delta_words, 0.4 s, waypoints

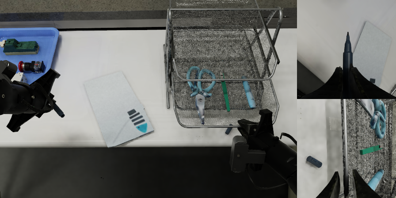R 228 602 328, -29 49 82, 0 -86 52, 12. L -251 535 363, 9 86 50, 61 -44 66, 11. Camera 703, -1 82 57, 100 2 0

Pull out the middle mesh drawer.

R down 2 near 62 tipaway 1 close 12 L right 0 tipaway 0 close 11
